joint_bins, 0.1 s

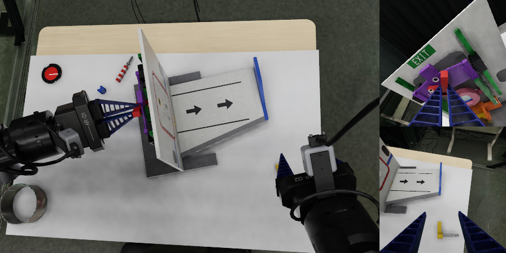R joints 49 -65 0 -138 -9 20 -50, 244 -319 201, 72 19 -66, 25 -97 0, 58. L joints -24 51 -58 -96 -4 -25 90, 326 -4 217, 30 -94 -15, -77 -15 -62, 11. Camera 155 -203 856, 21 13 -97, 3 -99 -13

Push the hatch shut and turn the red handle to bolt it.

128 128 128 128 128 128 128 144 133 125 132 129 124 127 138 0
